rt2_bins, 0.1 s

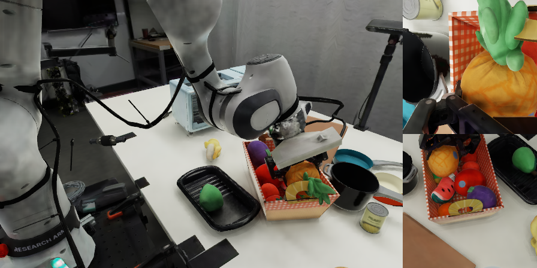R 572 -189 85, 33 -19 -93, -80 46 -38, 81. Camera 95 -462 512, 46 74 -50, 83 -55 -4

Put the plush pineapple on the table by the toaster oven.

0 128 128 135 128 128 128 135
